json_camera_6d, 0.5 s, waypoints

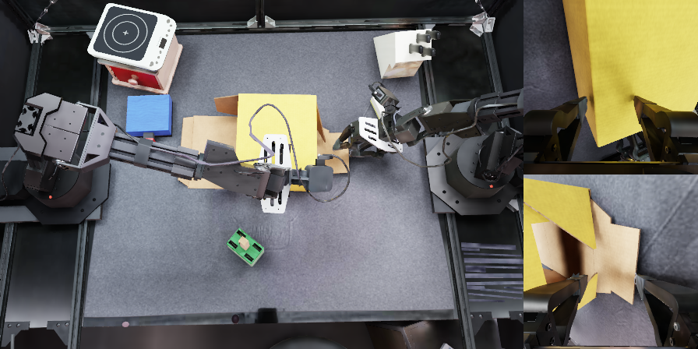R 196 -59 1022, -63 22 74, 77 20 60, 54. L 44 -16 928, 23 -11 97, 1 -99 -12, 54. Camera 1010, -1 -29 -96
{"right": {"position": [0.196, -0.059, 1.022], "rotation": [0.017, -0.954, 0.299, 0.773, 0.202, 0.602], "gripper": 0.054}, "left": {"position": [0.044, -0.016, 0.928], "rotation": [-0.973, -0.040, 0.225, 0.014, -0.993, -0.116], "gripper": 0.054}}

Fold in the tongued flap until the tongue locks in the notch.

{"right": {"position": [0.191, -0.066, 1.003], "rotation": [0.016, -0.957, 0.291, 0.701, 0.218, 0.678], "gripper": 0.054}, "left": {"position": [0.042, -0.003, 0.946], "rotation": [-0.979, -0.055, 0.195, 0.036, -0.994, -0.099], "gripper": 0.054}}
